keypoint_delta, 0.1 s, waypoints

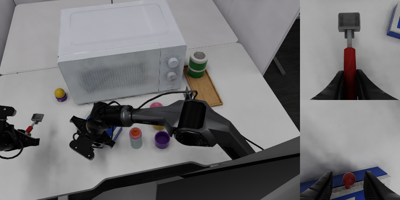R -215 744 381, -35 92 17, -82 -39 41, 37. L -389 646 337, 5 84 53, 99 1 -11, 14. Camera 796, 0 80 59, 100 0 0

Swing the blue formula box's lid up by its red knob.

R496509502495497504503500501 L500500500487501501514501498
